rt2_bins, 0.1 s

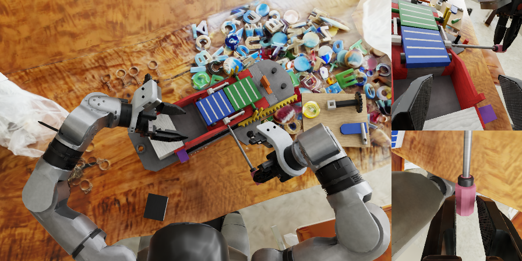R 192 -136 109, -25 43 -87, 43 -75 -50, 18. L 292 32 153, -3 -93 -36, -90 -13 41, 61. Camera 117 -2 846, 23 1 -97, 4 -100 0

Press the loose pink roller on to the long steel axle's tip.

0 130 129 128 128 128 128 255 128 128 128 128 128 128 69
